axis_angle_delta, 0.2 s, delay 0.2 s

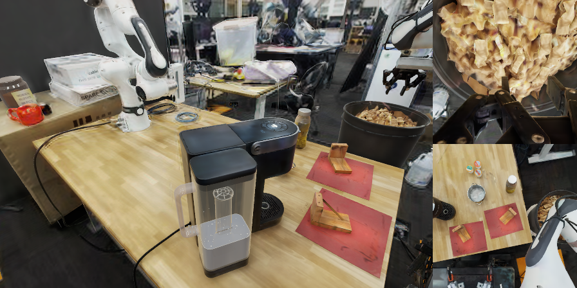R 518 -578 254, 11 -22 -97, 90 44 1, 48. Camera 264 598 542, 69 -52 -50, -61 -79 -2

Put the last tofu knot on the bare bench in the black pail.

position: 0.0 0.0 -0.2; gripper: 4.8
